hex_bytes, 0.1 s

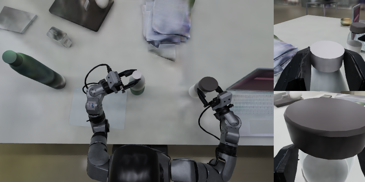R 298 671 161, -42 18 89, 90 1 43, 66. L -8 587 187, 92 -3 40, 40 -1 -92, 35. Camera 850, -1 98 21, 100 1 0

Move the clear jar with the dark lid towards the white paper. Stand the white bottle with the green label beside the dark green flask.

8337518948B58057DEAF68117536EB8C77FA7FFFFF
